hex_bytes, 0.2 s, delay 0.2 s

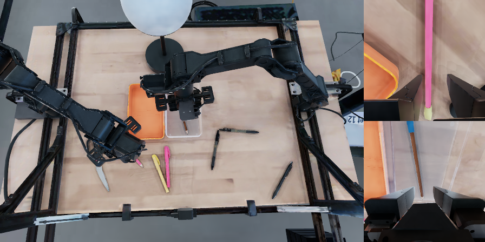R 17 734 279, 6 100 -7, 99 -5 15, 30. L -206 779 159, -4 100 1, -70 -2 -71, 26. Camera 809, 1 95 30, 100 -1 0

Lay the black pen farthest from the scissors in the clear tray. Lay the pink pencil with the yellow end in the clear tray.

651A158937C280E9479A4800800800800800800AEF
